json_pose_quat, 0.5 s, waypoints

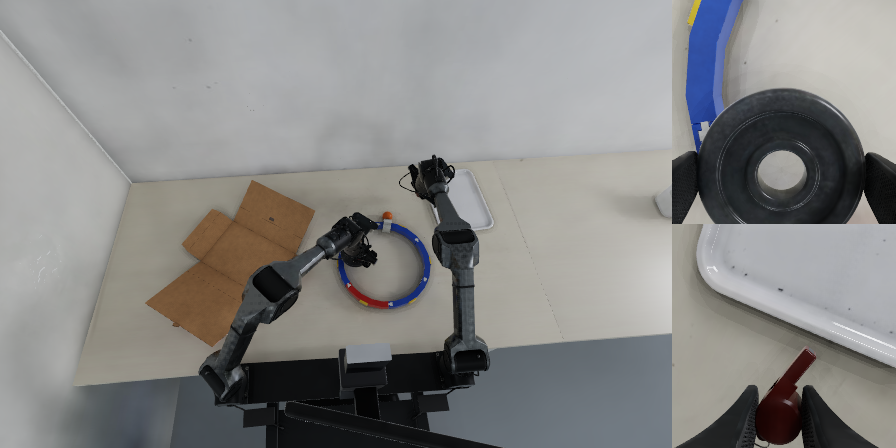R 566 -321 65, 28 -14 -95, -88 -43 -19, 25. L 349 -64 70, 17 -15 -97, -66 -75 0, 93. Camera -99 27 1070, 49 -3 -87, -7 -100 0
{"right": {"position": [0.566, -0.321, 0.065], "rotation": [0.017, -0.833, 0.531, -0.156], "gripper": 0.025}, "left": {"position": [0.349, -0.064, 0.070], "rotation": [0.038, 0.929, -0.352, 0.105], "gripper": 0.093}}

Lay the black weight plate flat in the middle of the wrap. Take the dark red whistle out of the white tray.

{"right": {"position": [0.535, -0.144, 0.067], "rotation": [0.061, -0.943, 0.291, -0.145], "gripper": 0.006}, "left": {"position": [0.397, 0.109, 0.082], "rotation": [0.013, 0.981, -0.164, 0.102], "gripper": 0.060}}
